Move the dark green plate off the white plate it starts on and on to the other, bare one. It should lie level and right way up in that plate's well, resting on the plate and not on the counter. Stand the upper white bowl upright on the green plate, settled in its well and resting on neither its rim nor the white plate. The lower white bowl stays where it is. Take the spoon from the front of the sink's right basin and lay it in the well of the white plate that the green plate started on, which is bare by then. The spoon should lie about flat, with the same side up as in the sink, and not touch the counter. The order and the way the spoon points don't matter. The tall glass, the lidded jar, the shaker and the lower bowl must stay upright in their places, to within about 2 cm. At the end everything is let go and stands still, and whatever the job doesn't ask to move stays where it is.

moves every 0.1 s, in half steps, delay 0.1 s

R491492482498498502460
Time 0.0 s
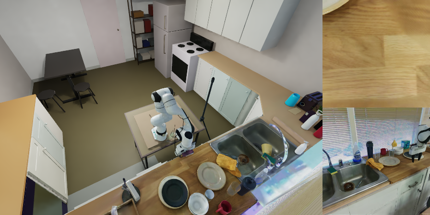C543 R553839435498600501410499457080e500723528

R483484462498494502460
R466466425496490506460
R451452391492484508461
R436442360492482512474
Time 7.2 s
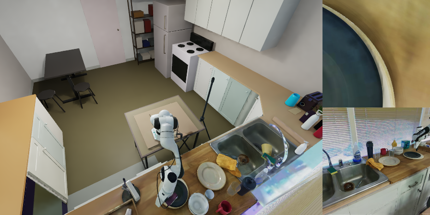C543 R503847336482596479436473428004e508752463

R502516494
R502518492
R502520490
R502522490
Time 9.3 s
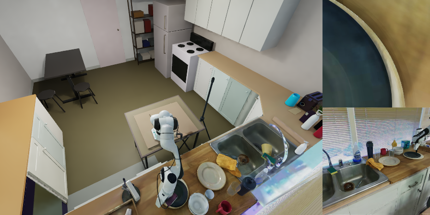C543 R504852337483596479437473428004e508753462

R542506489500468502500
R548508489500464502500
R550512495502460502500
R552514498502458502500
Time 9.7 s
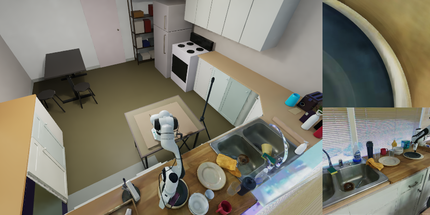C543 R510852335486596476448472419004e508753462

R550516505502456500500
R548516511502456500500
R547516519502454500500
R547516527502452502500
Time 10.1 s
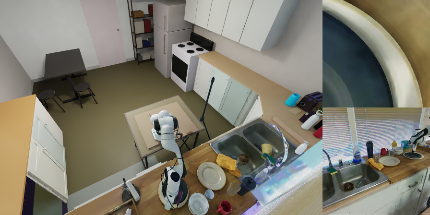C543 R517853335491596473468472410004e508753462

R545516535502452502500
R541518543504454502500
R527516545504468500500
R515514546504482500500
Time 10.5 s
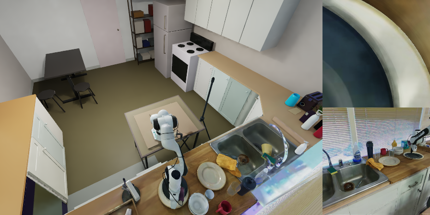C543 R524855338497596471490471405004e507751464

R505510534504492500500
R501506526
R498504516
R498504510
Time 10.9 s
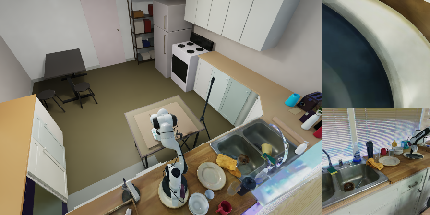C543 R526855341499596472495472404004e506749466

R498506508
R498506508
R498506508
R498504506
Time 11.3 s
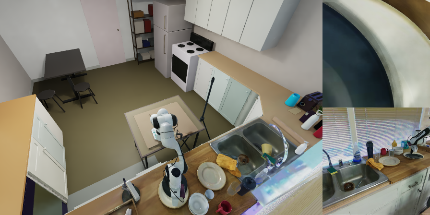C543 R526856342499596472496472404004e506749466

R498502504
hold
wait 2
R500480502
R500460500
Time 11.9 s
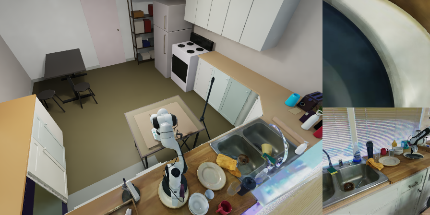C543 R525856342499596473496473404004e506748466

R504438516496504502500
R509420532490506502500
R516412568482510503534
R523408601476514505534
